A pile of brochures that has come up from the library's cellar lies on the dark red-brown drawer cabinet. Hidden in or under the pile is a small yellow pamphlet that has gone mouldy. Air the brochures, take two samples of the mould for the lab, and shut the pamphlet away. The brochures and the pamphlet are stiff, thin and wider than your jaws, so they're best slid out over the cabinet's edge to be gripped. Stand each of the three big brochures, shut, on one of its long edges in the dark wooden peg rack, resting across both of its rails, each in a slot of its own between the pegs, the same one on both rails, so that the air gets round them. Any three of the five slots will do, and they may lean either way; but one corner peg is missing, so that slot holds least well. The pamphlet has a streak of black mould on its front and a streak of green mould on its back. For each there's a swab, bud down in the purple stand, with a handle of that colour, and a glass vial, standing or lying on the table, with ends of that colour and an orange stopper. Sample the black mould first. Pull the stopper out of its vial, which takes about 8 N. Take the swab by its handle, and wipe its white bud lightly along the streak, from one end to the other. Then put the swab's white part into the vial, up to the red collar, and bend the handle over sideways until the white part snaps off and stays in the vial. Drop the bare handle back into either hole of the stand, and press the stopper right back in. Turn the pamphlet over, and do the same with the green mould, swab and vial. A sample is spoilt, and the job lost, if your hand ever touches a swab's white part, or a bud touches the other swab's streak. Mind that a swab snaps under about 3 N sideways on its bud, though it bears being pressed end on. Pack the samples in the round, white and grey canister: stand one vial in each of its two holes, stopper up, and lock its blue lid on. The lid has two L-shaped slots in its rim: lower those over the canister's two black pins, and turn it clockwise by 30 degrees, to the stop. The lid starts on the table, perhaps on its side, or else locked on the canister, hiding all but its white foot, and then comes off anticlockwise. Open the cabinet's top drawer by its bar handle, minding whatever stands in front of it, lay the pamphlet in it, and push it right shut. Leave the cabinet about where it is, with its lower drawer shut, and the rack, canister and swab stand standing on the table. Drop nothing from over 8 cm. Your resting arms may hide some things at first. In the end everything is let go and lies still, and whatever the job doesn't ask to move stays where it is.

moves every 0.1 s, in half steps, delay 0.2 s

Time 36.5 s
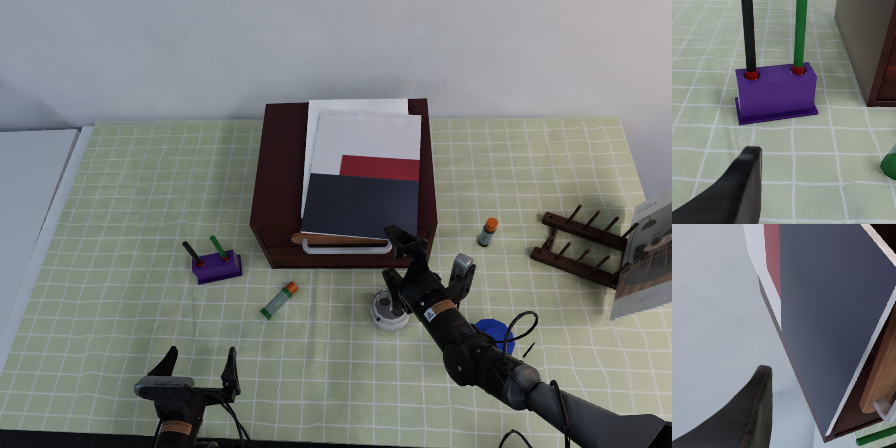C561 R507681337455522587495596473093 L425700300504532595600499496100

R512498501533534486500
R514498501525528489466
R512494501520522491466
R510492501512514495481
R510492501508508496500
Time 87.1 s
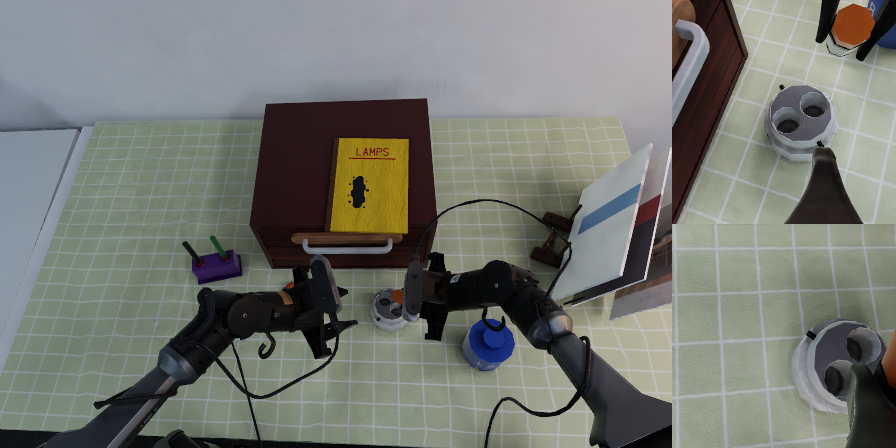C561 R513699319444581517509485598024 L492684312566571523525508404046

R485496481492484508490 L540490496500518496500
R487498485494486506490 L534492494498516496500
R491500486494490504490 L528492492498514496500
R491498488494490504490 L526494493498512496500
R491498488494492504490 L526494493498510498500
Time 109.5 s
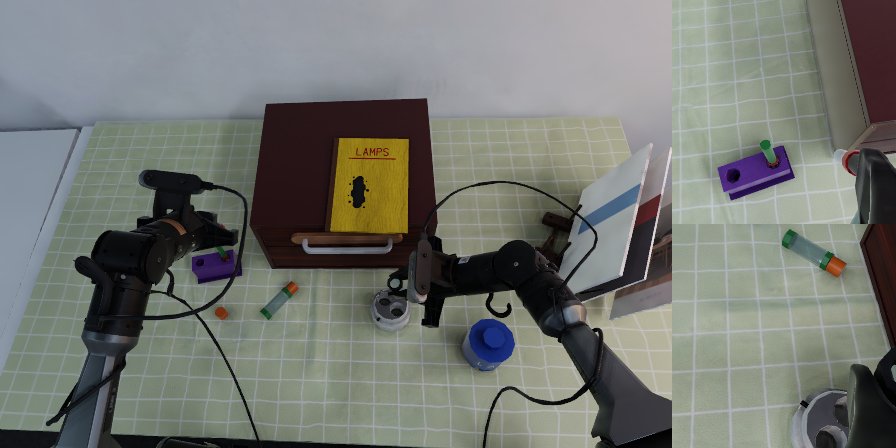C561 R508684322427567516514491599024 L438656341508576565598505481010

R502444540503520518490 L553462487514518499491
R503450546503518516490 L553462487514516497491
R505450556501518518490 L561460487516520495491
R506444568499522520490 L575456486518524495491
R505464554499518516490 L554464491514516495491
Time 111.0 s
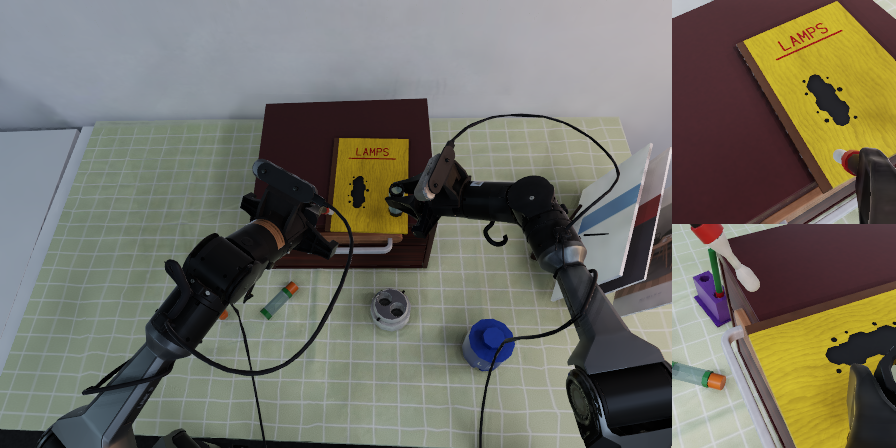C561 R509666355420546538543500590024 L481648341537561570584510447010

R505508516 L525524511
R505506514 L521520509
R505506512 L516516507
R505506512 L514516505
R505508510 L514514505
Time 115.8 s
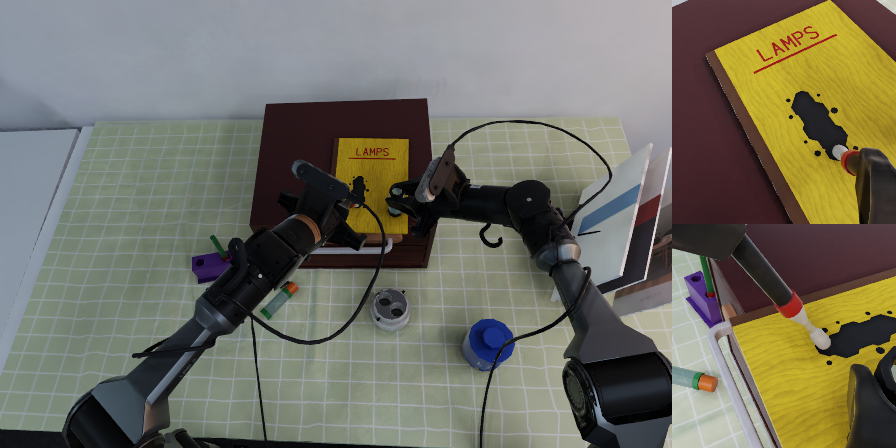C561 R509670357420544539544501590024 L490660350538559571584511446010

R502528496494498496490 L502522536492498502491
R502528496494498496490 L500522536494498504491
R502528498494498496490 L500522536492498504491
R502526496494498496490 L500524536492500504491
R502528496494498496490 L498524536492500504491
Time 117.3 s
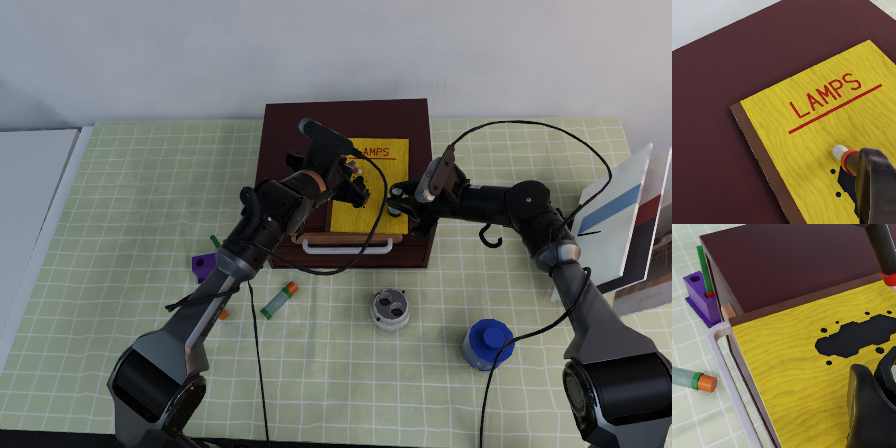C561 R509670357420544540545501590024 L492660368539559571583510446010

R502526496494498496490 L499494510
R502526496494498496490 L500480508498500500491
R502522498494500496490 L500472508
R502516498494500496490 L500470506500502498491
R500500498496498498490 L500480506
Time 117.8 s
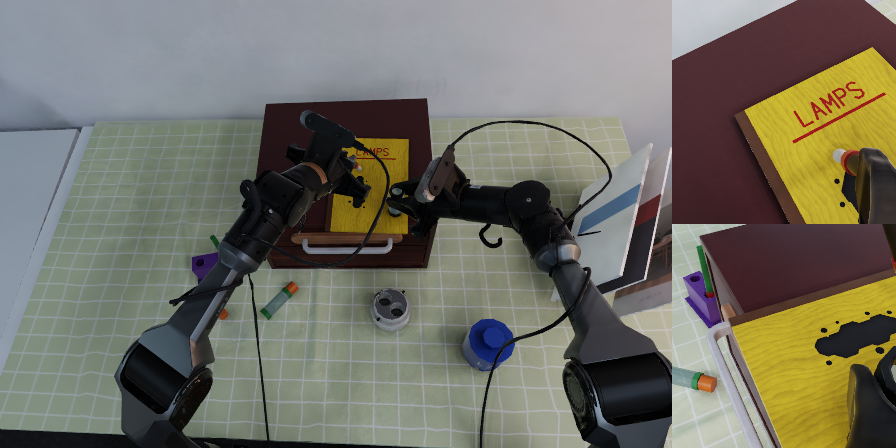C561 R509670357420544540545501590024 L492657370538560571583511446010

R500486498 L500488506
R500470500500500500490 L498496506
R498458500 L498500506
R496454498 L498502504
R496452498504498504490 L498502504
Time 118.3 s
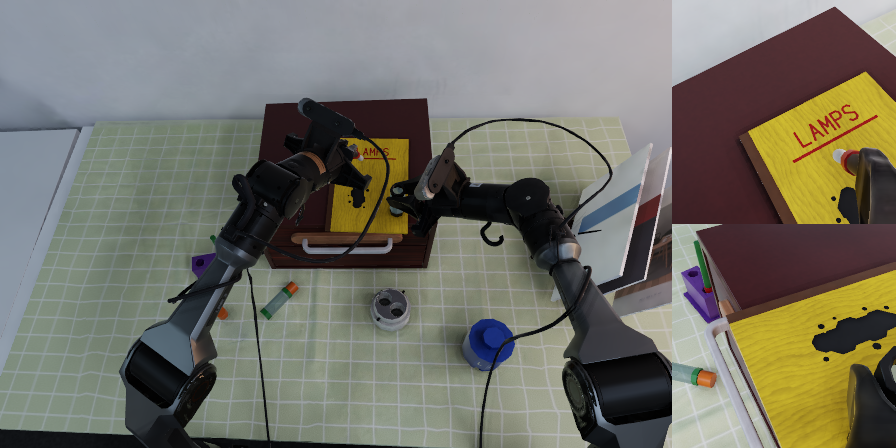C561 R510670357421547540545501589024 L493651370539558571583511445010

R495460488504494502490 L498502494
R495464478506490498490 L497504484496502502491
R494466462505484490490 L498508456494508504491
R495462448507480484490 L496508430494512506491
R493458450507482486490 L500504430494512506491
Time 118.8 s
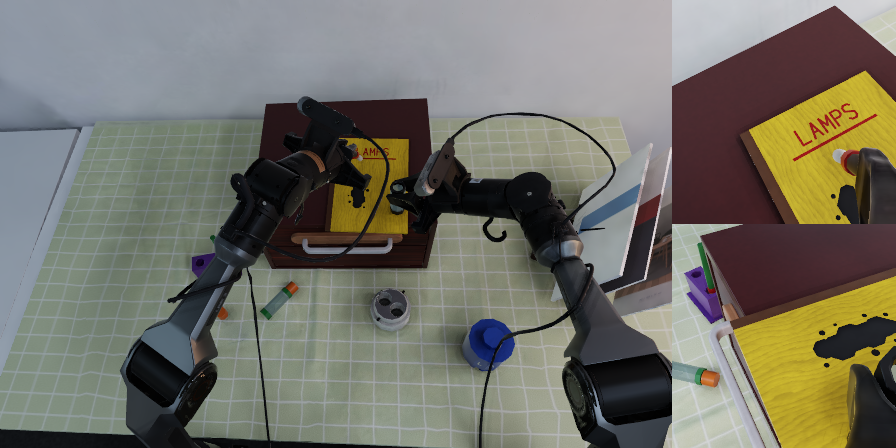C561 R510668356421549538544501590024 L492651369539559570583511445010

R493466446507482486490 L504502424496514504491
R491476444507482486490 L502506420496516504491
R493484440507480486490 L501510412494518504491
R493486452505484490490 L502504436496514502491
R493504452503484490490 L504502436498514500491
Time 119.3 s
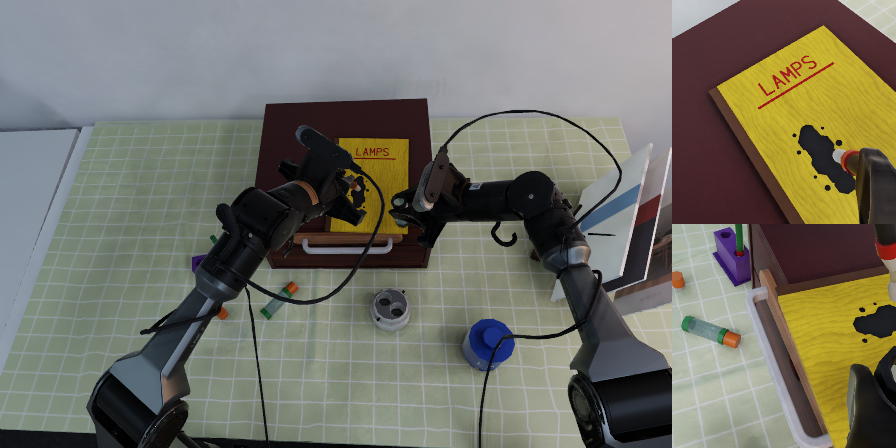C561 R510666348424557530533494594024 L492652354542563565578512438010

R493520446503484490490 L504506426498516502491
R493530438503482488490 L505508414498520502491
R494514456506486492490 L505502440498516500491
R494518458508486492490 L505504448498518502491
R495528454508486492490 L507508446498522504491
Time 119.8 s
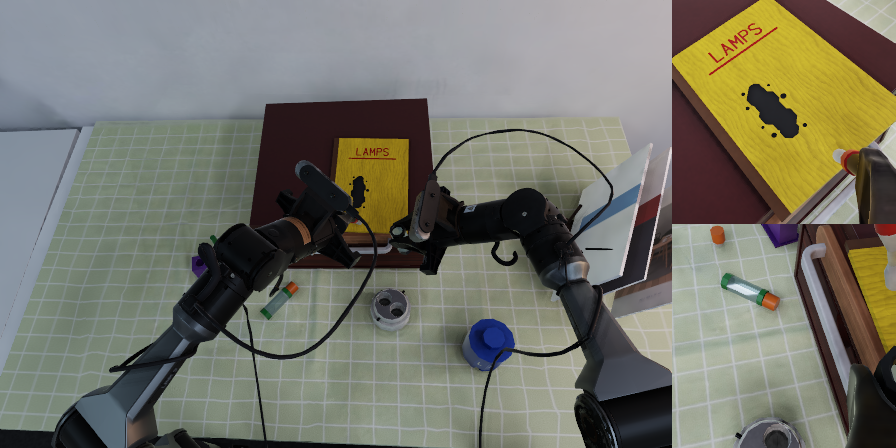C561 R509673337427565521523494597024 L492653338547565560570513430010

R495538448505484490490 L507512438496526504491
R493542444505480490490 L507512444496530504491
R493544444507480490490 L507514450494532506491
R493542446507480490490 L508514456494532508491
R495544446507478490490 L508516456492536506491
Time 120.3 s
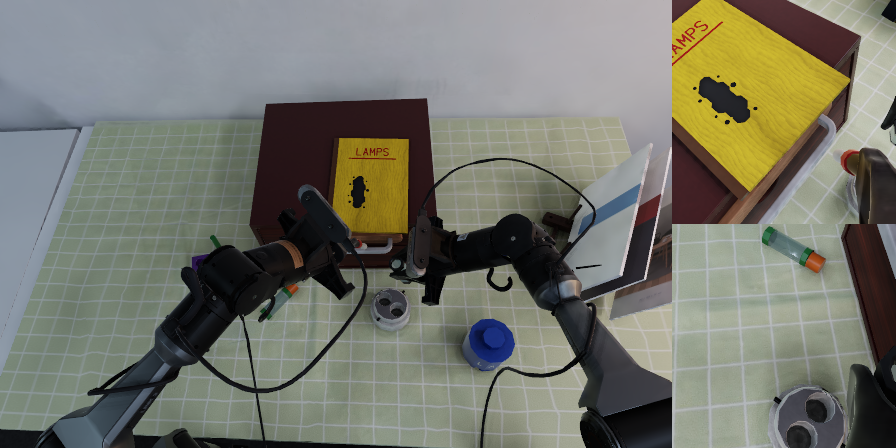C561 R509684327430571513512494599024 L493654328555566551558514420010

R495544448505476490490 L506516456492538504491
R494534458506480494490 L504514462494534504490
R494522468506484496490 L506514458496538502490
R495514474506488498490 L507516452496542500490
R495502484506492500490 L509518449496544496490
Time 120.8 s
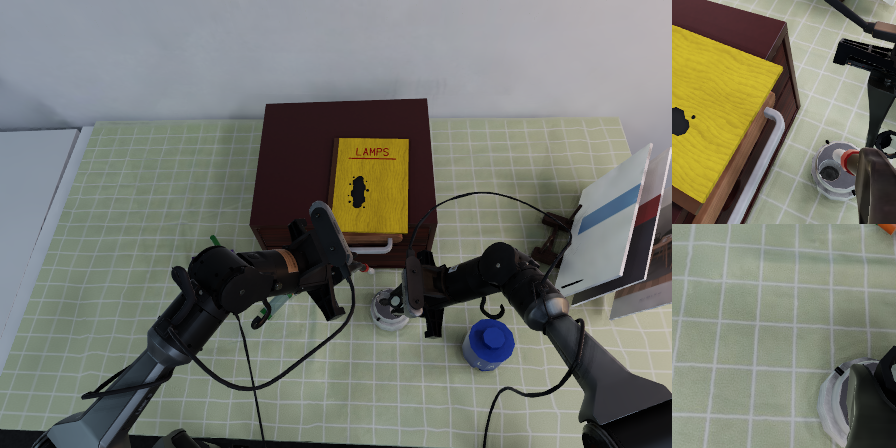C561 R509696316435576503497494600024 L495656320563569535537514408010

R494490494506494502490 L509518453496540494490
R494484500506496502490 L508514464496532494490
R494482500506498502490 L507514474498522496490
R494482500506498504490 L507514482496516496490
R494480502506498504490 L507516486496512496490
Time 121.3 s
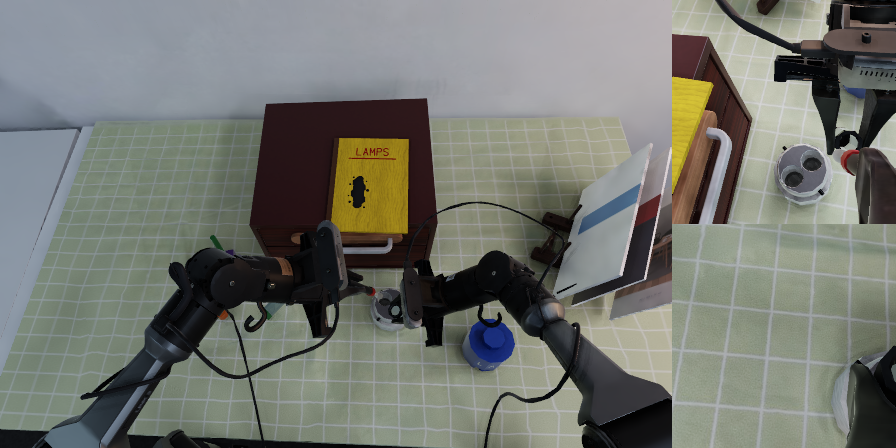C561 R509700313437578501494493600024 L497660312571568518513513402010

R494480500504498504490 L507514490496510496490
R494480500 L506510492496508498490
R494480500 L508510498
R494480500 L508514500
R494480500 L508514500
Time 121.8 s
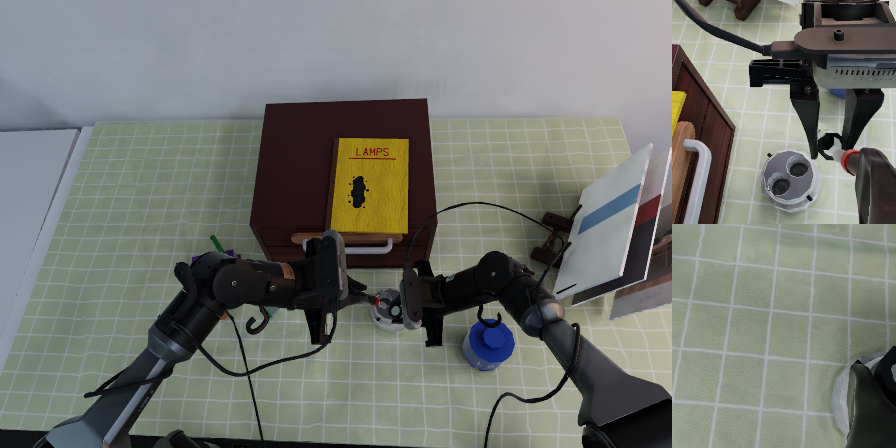C561 R509700313437578502493492599024 L498662310573568513507512401010

R494480500 L506510502
R494482500 L506506502
R494486500 L506506500
R496490500 L506506500
R496494500 L506506502
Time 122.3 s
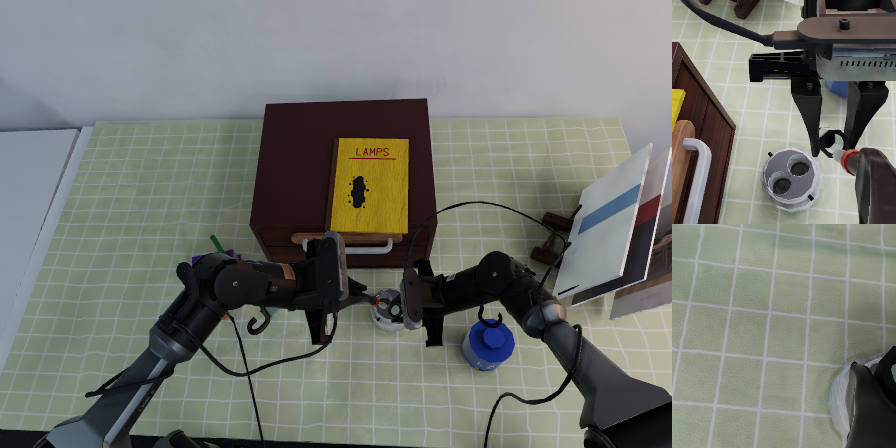C561 R509699313437577503493491599024 L498663310572568513507512401010

R496494500 L506506500
R496496500 L506506500
R498496500 L506506500
R498496500 L506506500
R498496500 L506506500
R496496500 L504506502
R496496500 L502506502
R498496500
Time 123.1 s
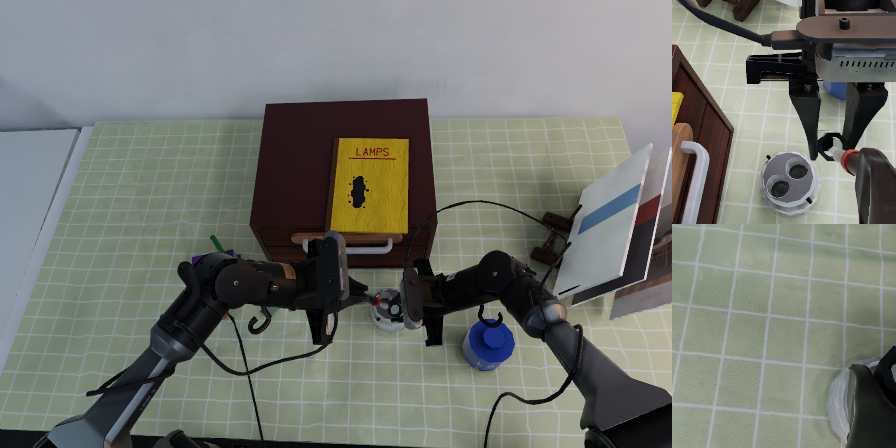C561 R509698313436577503493491599024 L498663310573567512506511401010

R498496500
R498496500
R498496500
R498496500
R498496500
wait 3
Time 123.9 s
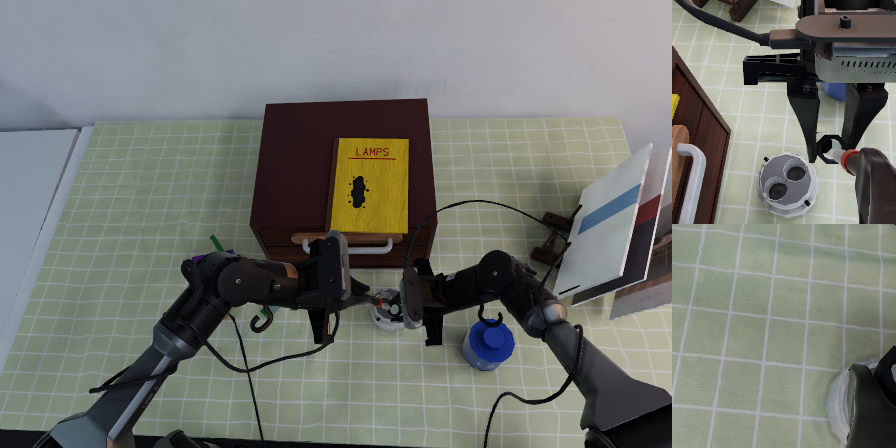C561 R509698313436577503493491599024 L499664310573567511506511401010

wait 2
L502502500
L504506502
L506508502502498500490
L508510504
L510508505
L510506505
L510506505
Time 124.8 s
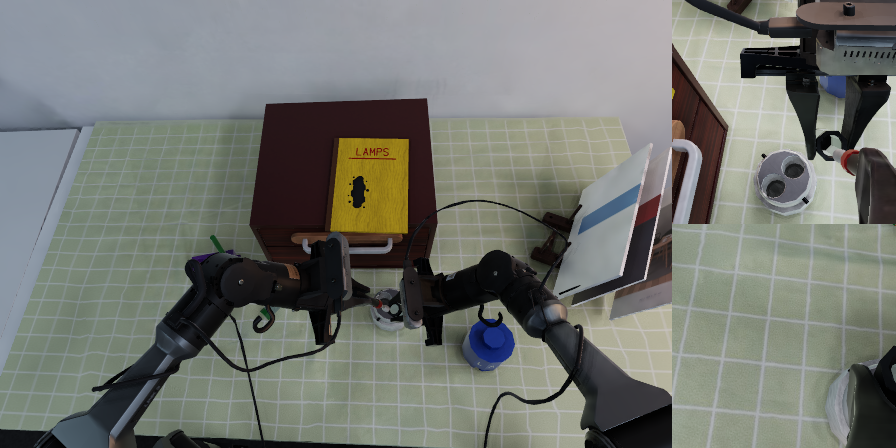C561 R509697313436577503493491599024 L499666310573568511506510401010

L508504504
L508504504
L508504504
L508504504
L508502502
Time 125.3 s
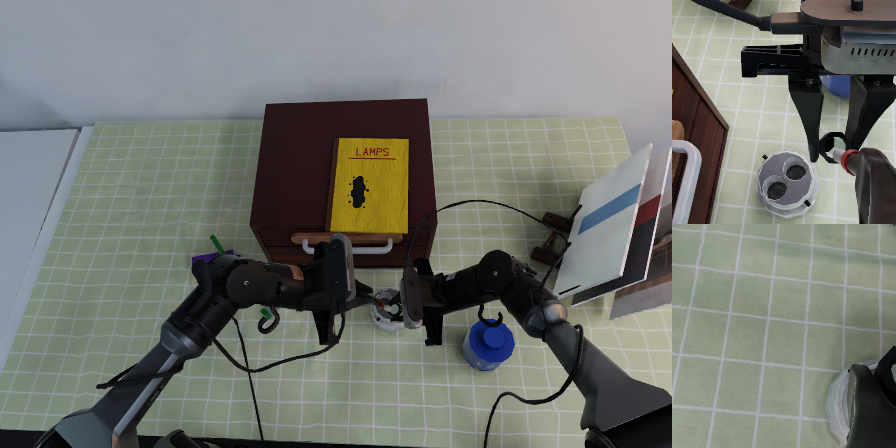C561 R509697313436577503493491599024 L500667311573568512507510401010

L508502502
L508502502
L508504504
L510506503
L510506503
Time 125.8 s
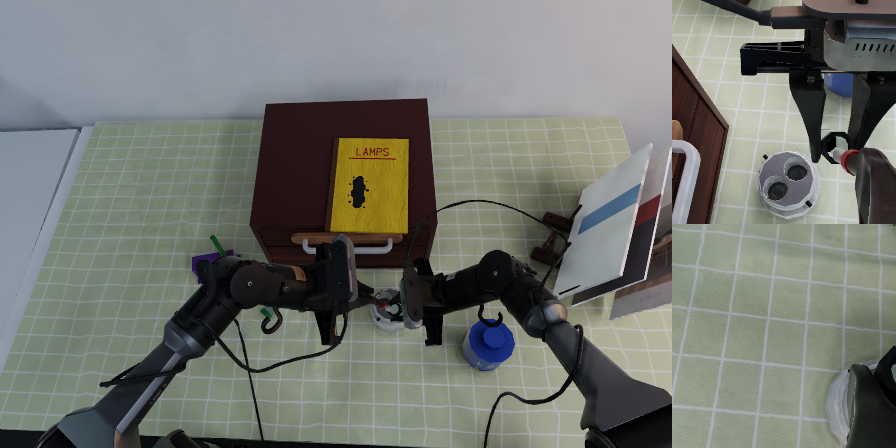C561 R509697313436577503493491599024 L500669311572568512507510401010

L508504502
L508502502
L506500502
L506498502
L506496500
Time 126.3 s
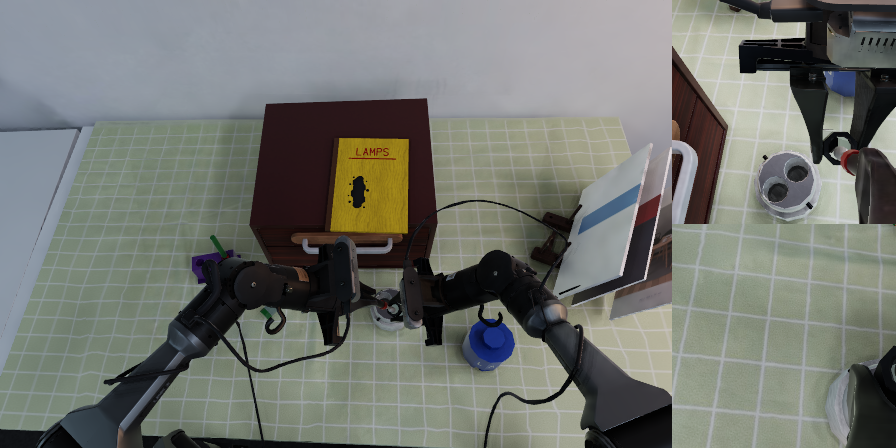C561 R509697313436577503493491599024 L501670311572568512507510401010

L506496502
L506496502
L504496502
L504496502
L504496502
L504496502
L504496502
L504496502
L504496500
L504496500
L502498500
hold
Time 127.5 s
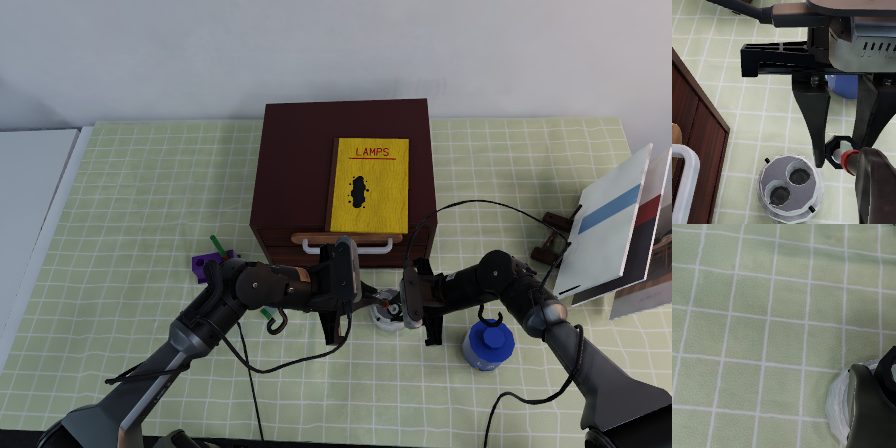C561 R509697313436577503493491599024 L502670311573567512507511401010

hold
L502500500
L502502500
L506510500
L508516502
L510522501
L512524503
L512524503
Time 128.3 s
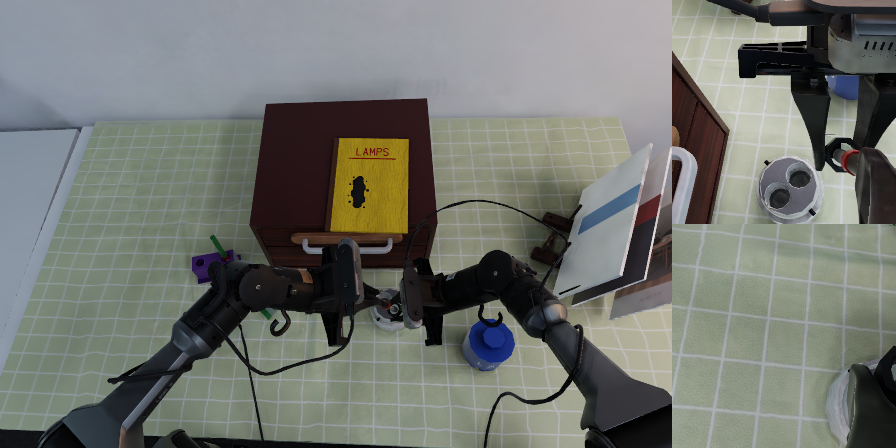C561 R509697313436577503493491599024 L503672311573567513507511401010

L512522503
L510518501
L508516502
L506510502
L504506500
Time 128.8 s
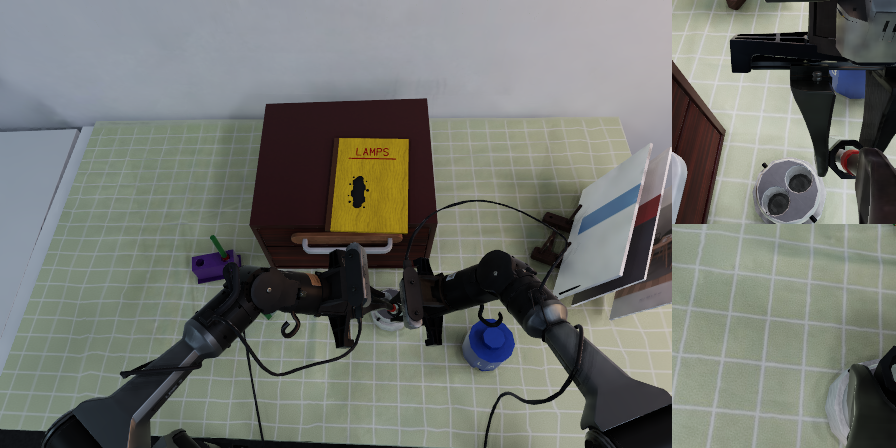C561 R509697313436577503493491599024 L505677312573567513507511401010

L502502500502500500490
L500500498504498500490
L502500496510496499490
L502500492514494501490
L499494490522492503490
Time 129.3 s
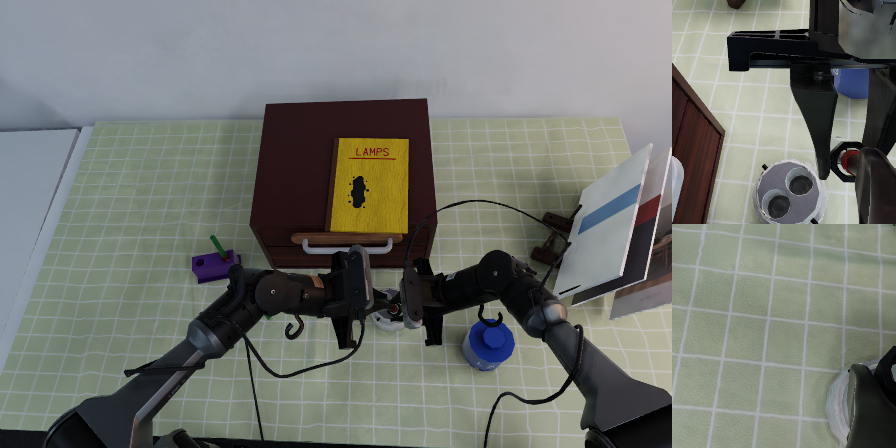C561 R509697313436577503493491599024 L506678312573567513507512401010

L499492488526488503490
L499492488526488503490
L499492488526488503490
L499492488526488503490
L499492488528488502490
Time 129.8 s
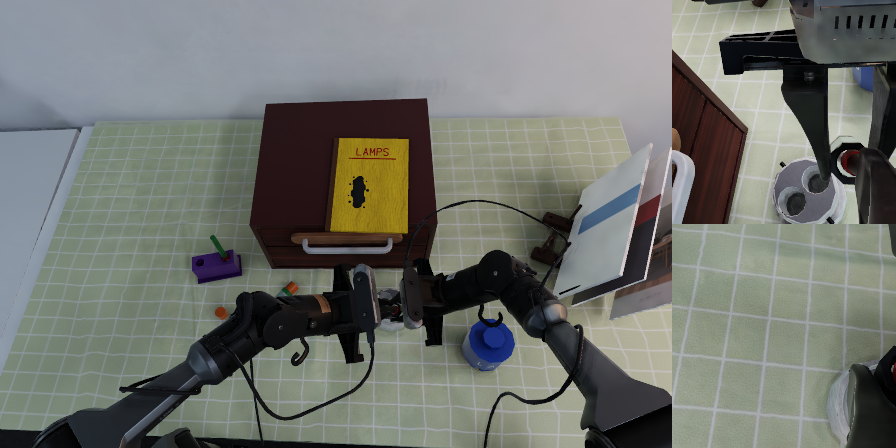C561 R509697313436577502492491599024 L507679309570566527512526404010

L499494488528488502491
L501496488528488502491
L501498488528488502491
L501498488528488502491
L501500490528488500491
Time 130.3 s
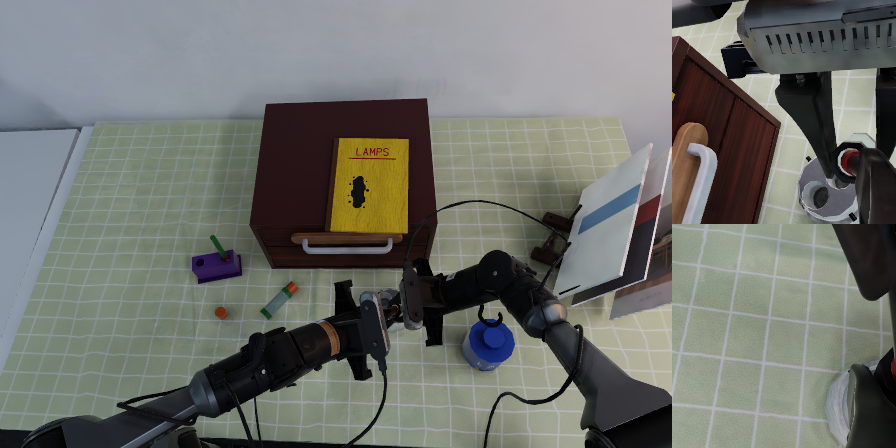C561 R509697313436577502492490599024 L507680307564562545519544412010

L501500490528486500491
L502500492526486501490
L502500494526486503490
L504502496528486502490
L504502496528486502490
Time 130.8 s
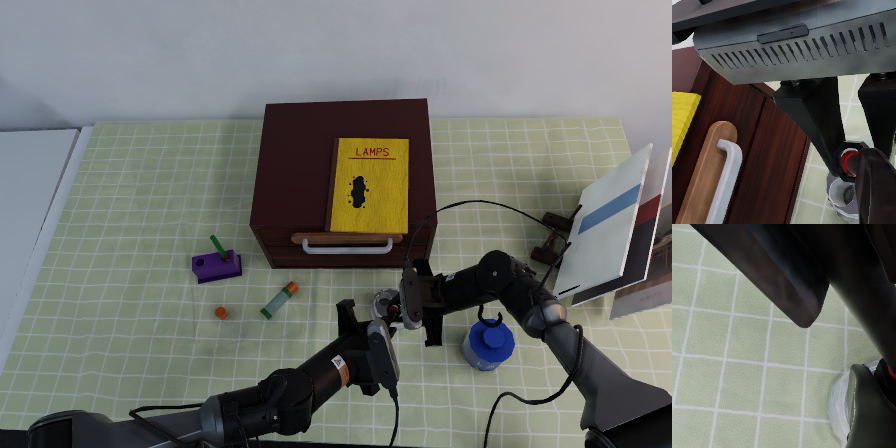C561 R508697313436577502492491599024 L508681304559553561524560424010

L504502498524488503490
L504502498522490501490
L500494496516492499490
L498486492510496499490
L485474489504496500490
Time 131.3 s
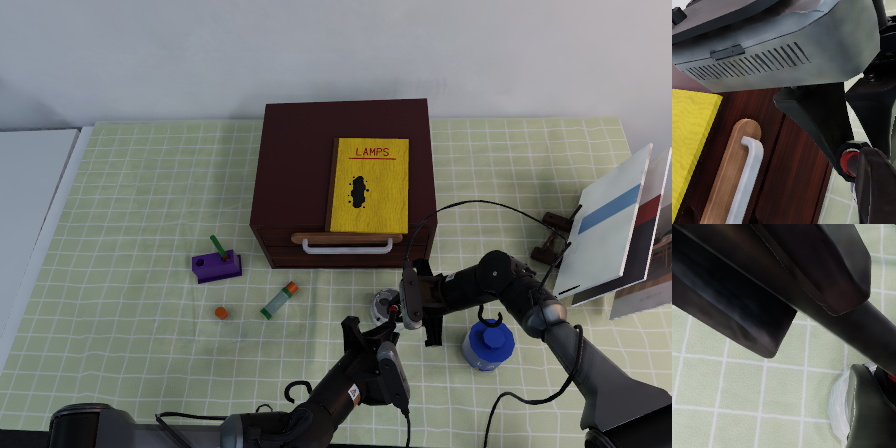C561 R508697313436577502492491599024 L509682302553545572527572436010

L475464487502494498490
L450468499492486494490
L427472514487478491490
L437478520492480492490
L431492526490478493490
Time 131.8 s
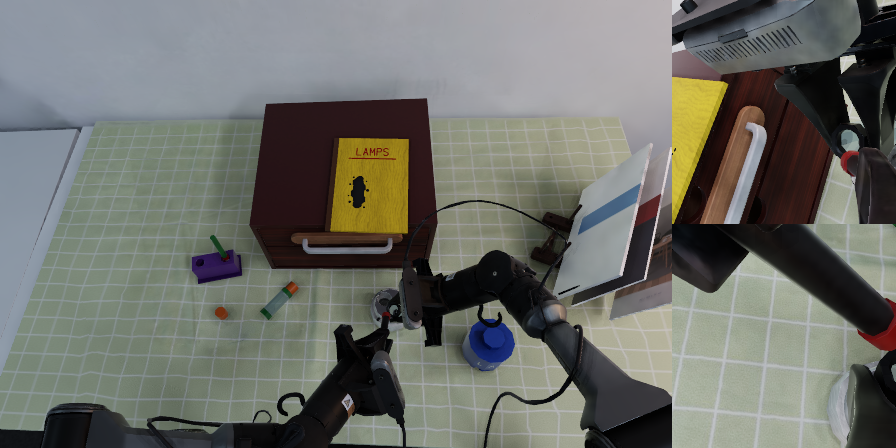C561 R508697313436577502493491599024 L505680300550546573529571436010

L422502532486474493490
L420502533486472493490
L416504535484470493490
L412506535483466491490
L424504530488470493490
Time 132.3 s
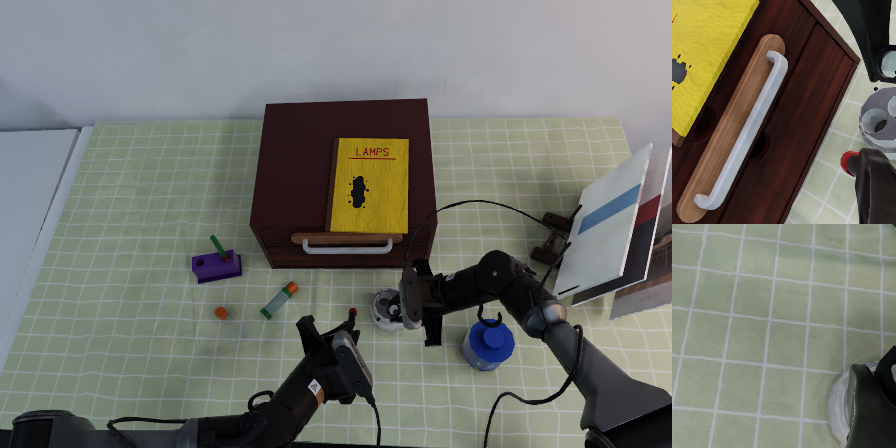C561 R508697313436577502493491599024 L491680304542552574542561433010

L424504530487468491490
L418506533485464491490
L431502526490470493490
L429504524488468493490
L419506529485464491490
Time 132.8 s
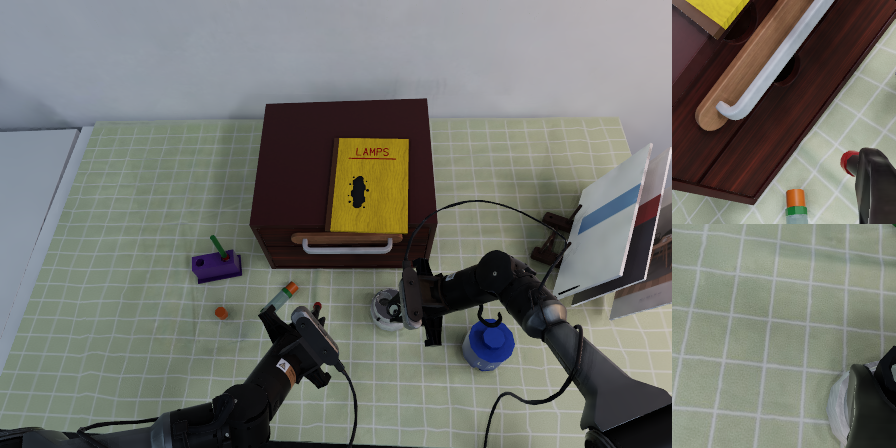C561 R508697313436577502493491599024 L477683309529559575559550437010

L410508533485458489490
L410508533485454489490
L412508537485454489490
L412508541485454489490
L440500529492470492490
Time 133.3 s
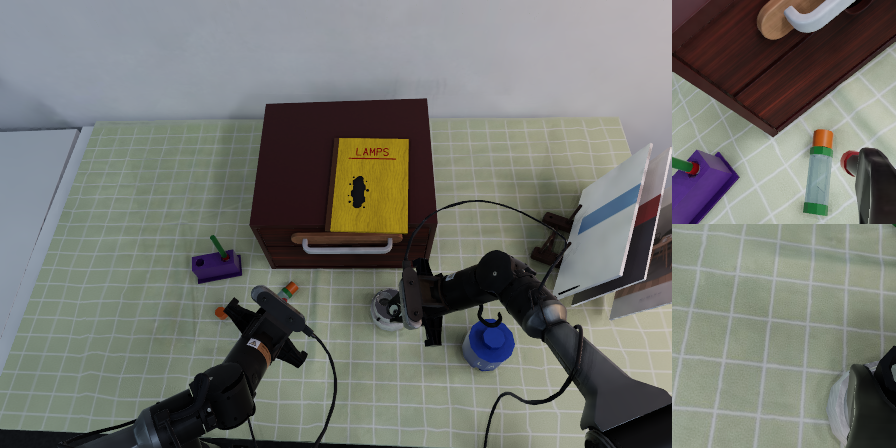C561 R508697313436577502493491599024 L461686315513567573578538451010

L450496537493474490490
L447496547493472490490
L450496545493474490490
L447498547495474490490
L443500551495472488490
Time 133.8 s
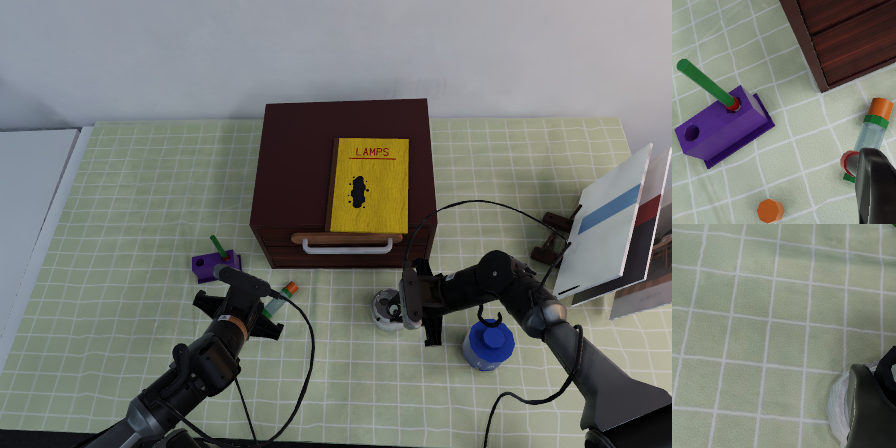C561 R508697313436577502493491599024 L446688322500573568591529469010

L443500551495474488490
L441498553497474488490
L437500556499474488490
L433500558499474488490
L431500560501476486490
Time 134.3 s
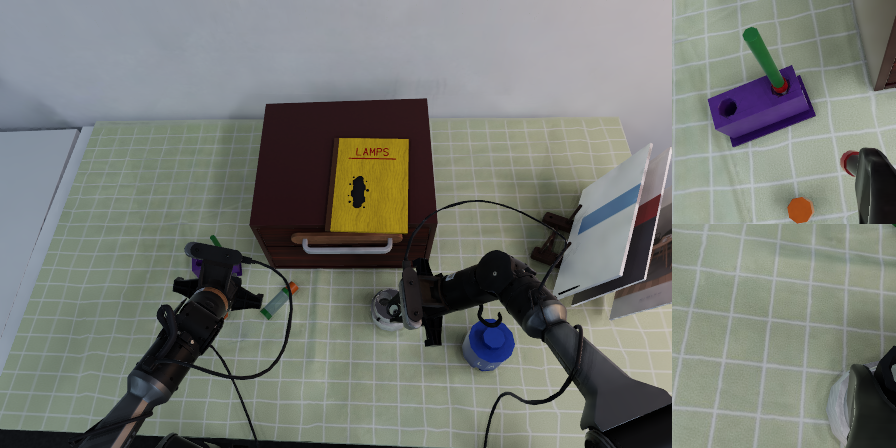C561 R508697313436577502493491599024 L434691331493578562597520486010

L431500560503478486490
L431502560505478486490
L450498545506484492490
L454496543506488494490
L456494540508490494490
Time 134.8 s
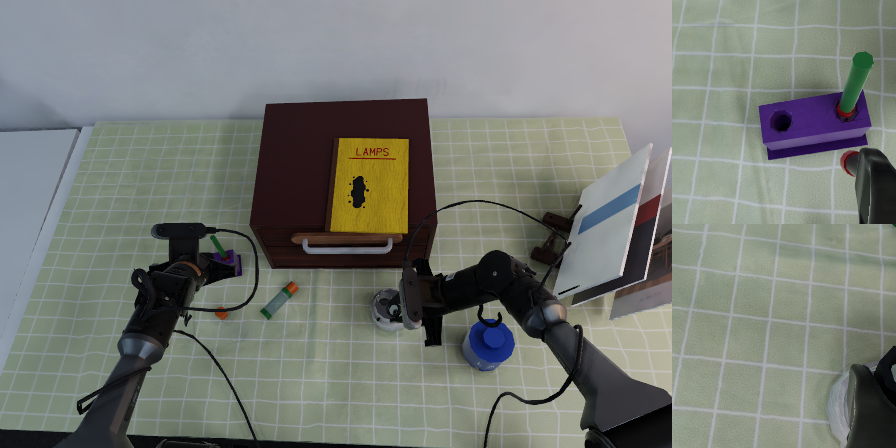C561 R508697313436577502493491599024 L420694342490580559599510504010

L456494538508490494490
L462492534508490496490
L468492530506492498490
L473492526506494498490
L477490521506496500490
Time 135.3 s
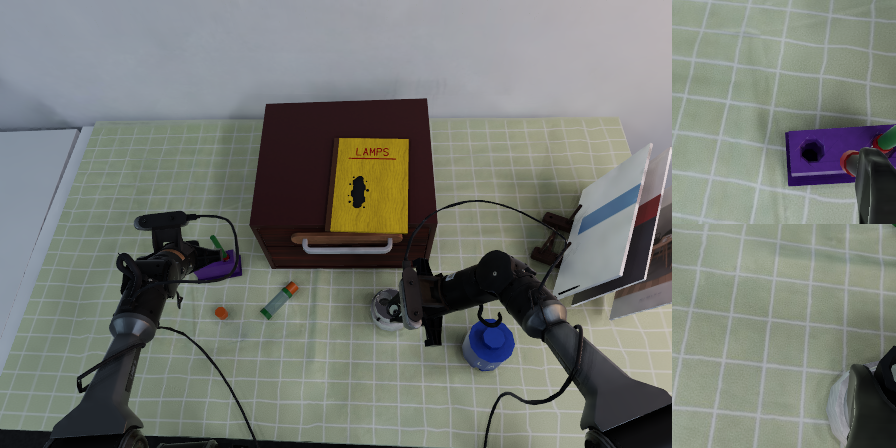C561 R508697313436577502493491599024 L413696348490579560599504511010

L479490519506496500490
L479490519506496500490
L479490519506496500490
L479490519506496500490
L483488515504496500490
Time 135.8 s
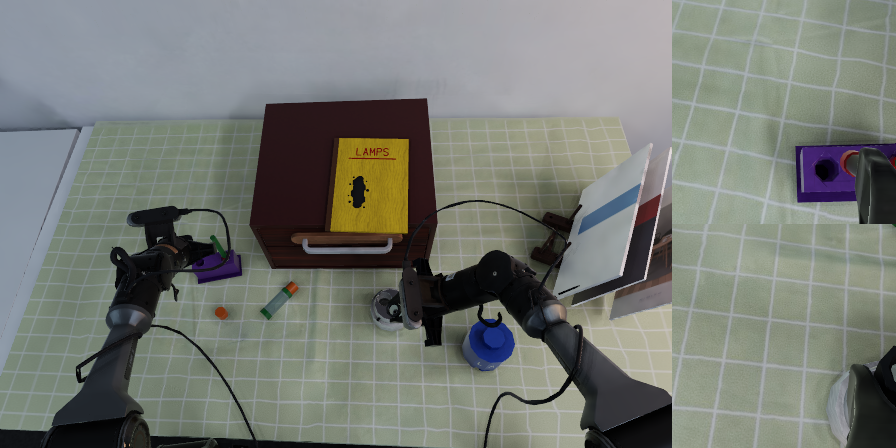C561 R508697313436577502493491599024 L410696351489579560599502514010

L487488511
L490488509
L492490506
L492490504
L492490504
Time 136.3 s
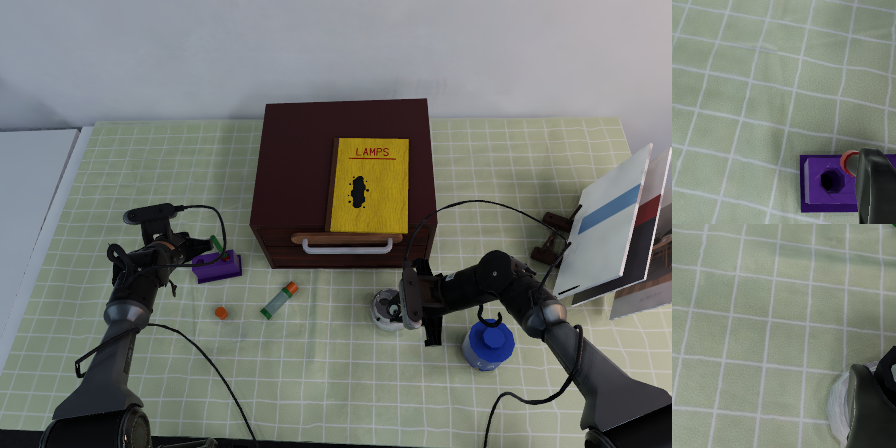C561 R508697313436577502493491599024 L408696352489579561599501516010

L492490504
L492490504
L492490504
L492492504
L494494502
L498498502
L498500500
hold
L500504500
L500508498
L500520496
L500532494
L499544490
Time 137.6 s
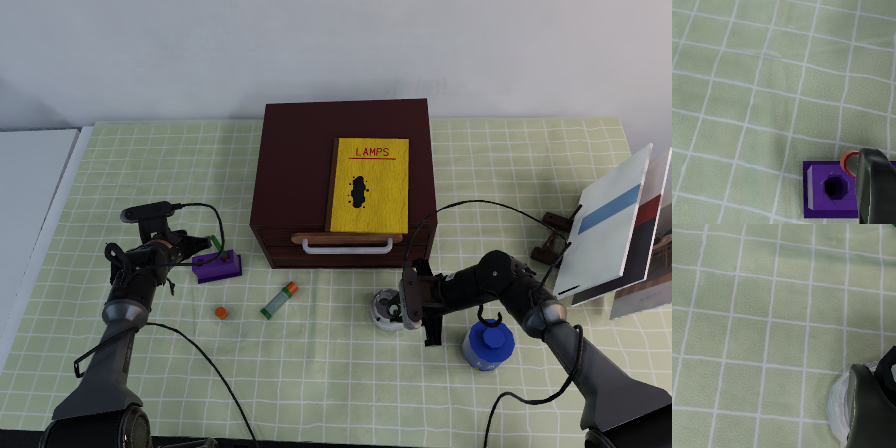C561 R508697313436577502493491599024 L407695353489578562599501516010

L501548490498502502490
L501548490
L501546490
L501542490
L502536492
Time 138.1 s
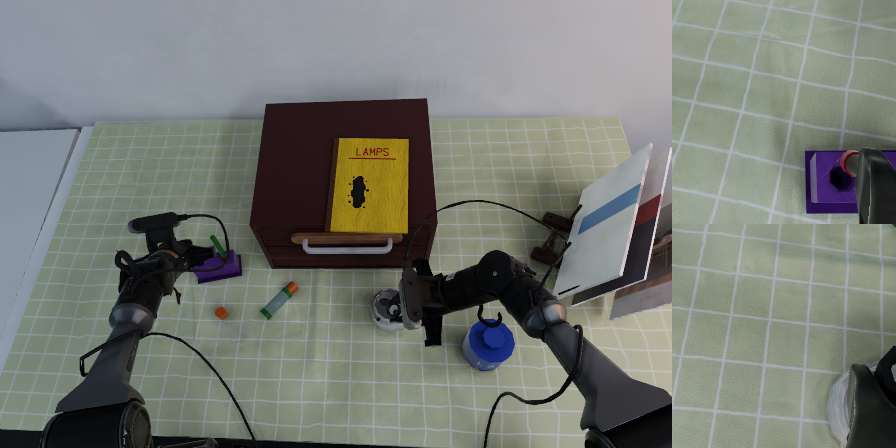C561 R508697313436577502493491599024 L408703351489578562599501516010

L502526494
L502518496
L500514496
L502512496498500500490
L502510494
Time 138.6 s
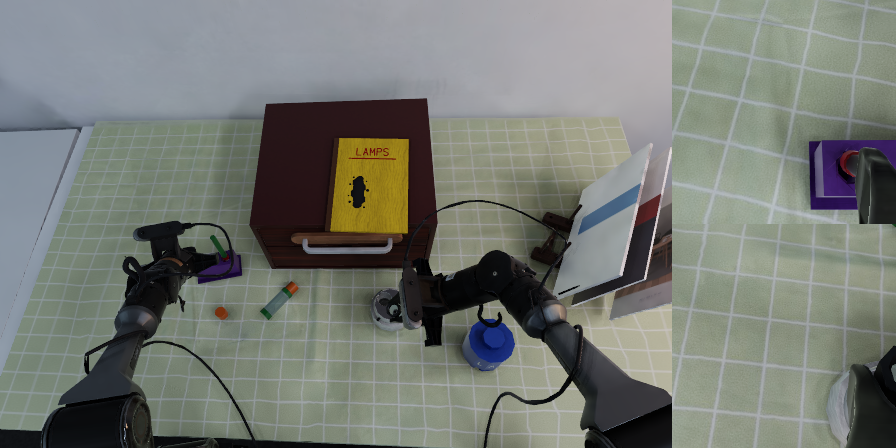C561 R508697313436577502493491599024 L407708350489578562599502516010

L502510492
L501512490
L501512488
L503510488
L503510488
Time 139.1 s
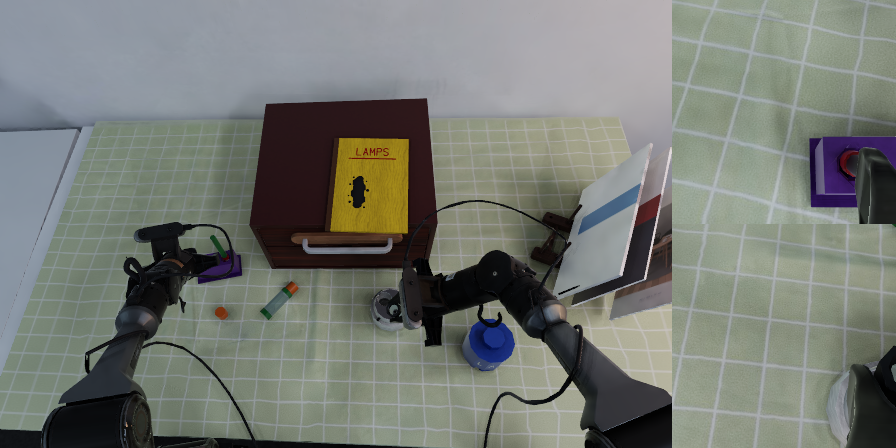C561 R508697313436577502493491599024 L408709350489578562599501516010

L503508488
L503510486
L501508486496500500490
L501508488494500500490
L502508494488500499490
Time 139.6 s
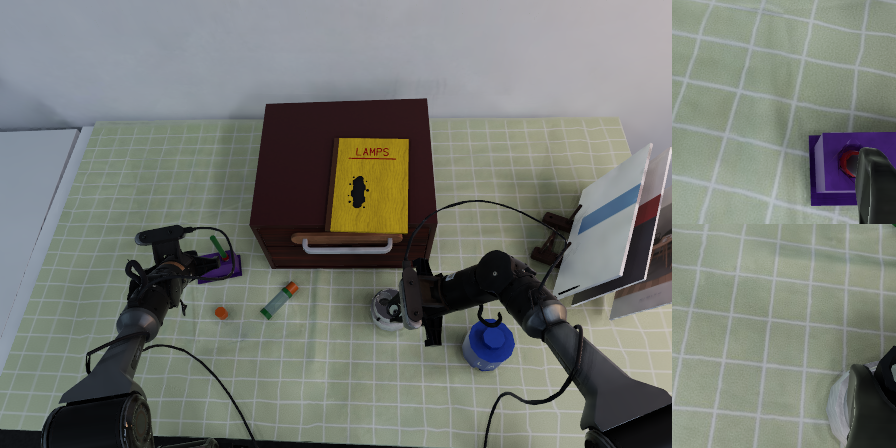C561 R508697313436577502493491599024 L408710349489578562599501517010

L500508500482500497490
L500510506476502497490
L500512508474502497490
L500510508478502497490
L500508508480500497490
